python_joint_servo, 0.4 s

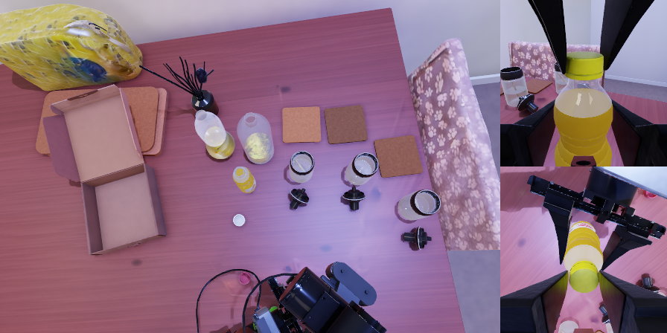R joints 49 99 102 -91 -2 91, 196 -64 195, 0 5 -100, 67 74 4, 34. L joints -63 102 24 78 0 -1, 201 -70 141, 48 -88 0, -88 -48 -1, 53. Camera 298 -5 851, 25 12 -96, 1 -99 -12
right.servo_j([0.856, 1.730, 1.785, -1.594, -0.030, 1.596])
right.gripper.move(0.034)
left.servo_j([-1.098, 1.785, 0.423, 1.363, 0.000, -0.013])
left.gripper.move(0.053)

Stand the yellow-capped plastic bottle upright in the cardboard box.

right.servo_j([0.855, 1.741, 1.831, -1.631, -0.032, 1.595])
right.gripper.move(0.056)
left.servo_j([-1.097, 1.789, 0.424, 1.372, -0.006, -0.018])
left.gripper.move(0.012)
